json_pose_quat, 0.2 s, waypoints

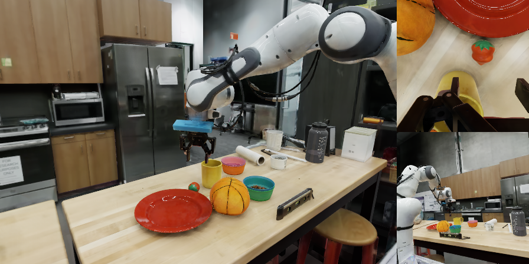R 658 147 134, 1 0 -100, 82 57 1, 70. Camera -27 660 459, 77 -59 -24, -60 -80 0
{"arm": {"position": [0.658, 0.147, 0.134], "rotation": [0.004, 0.462, 0.887, 0.005], "gripper": 0.070}}

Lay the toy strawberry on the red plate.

{"arm": {"position": [0.656, 0.163, 0.088], "rotation": [-0.001, 0.493, 0.870, 0.000]}}
